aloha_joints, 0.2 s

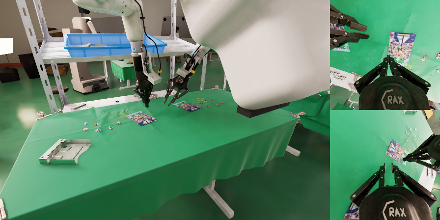R joints 100 -52 -82 82 -71 -57 -14, 348 0 73, -3 62 -78, 72 56 41, 21. L joints -121 76 97 -69 86 79 18, 408 89 55, -1 -11 -99, -30 95 -10, 0. Camera -345 385 381, 81 -43 -40, -47 -88 0
[-2.104, 1.330, 1.688, -1.204, 1.501, 1.371, 0.318, 0.00, 1.750, -0.909, -1.438, 1.440, -1.247, -0.990, -0.251, 0.21]

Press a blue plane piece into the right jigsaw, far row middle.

[-2.087, 1.306, 1.663, -1.246, 1.490, 1.327, 0.262, 0.00, 1.805, -0.876, -1.453, 1.446, -1.265, -1.040, -0.241, 0.26]
